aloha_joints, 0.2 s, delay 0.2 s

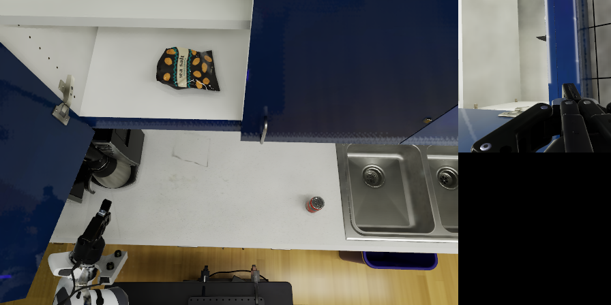R joints -27 -45 83 -135 -82 106 54, 414 318 524, 79 -41 46, 51 0 -86, 0. Camera 276 -12 1327, 34 0 -94, -1 -100 0
[-0.463, -0.787, 1.451, -2.356, -1.424, 1.856, 0.935, 0.00]

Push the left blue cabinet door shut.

[-0.903, -1.008, 1.816, -2.024, -1.364, 1.600, 0.894, 0.00]
